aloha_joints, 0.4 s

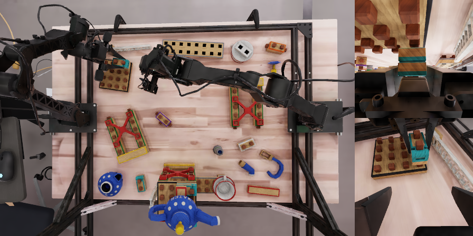R joints -17 144 116 -12 0 0, 194 176 75, 22 74 -64, 96 -29 -1, 79. L joints 81 104 46 -38 58 97, 224 275 56, -18 -83 -52, 98 -21 0, 32. Camera -2 8 850, 0 5 -100, 0 -100 -5
[1.414, 1.817, 0.809, -0.667, 1.016, 1.685, 0.40, -0.299, 2.507, 2.031, -0.215, -0.003, 0.002, 0.99]

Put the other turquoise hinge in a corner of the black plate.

[1.409, 1.813, 0.790, -0.620, 1.014, 1.653, 0.20, -0.299, 2.507, 2.031, -0.215, -0.003, 0.002, 1.00]
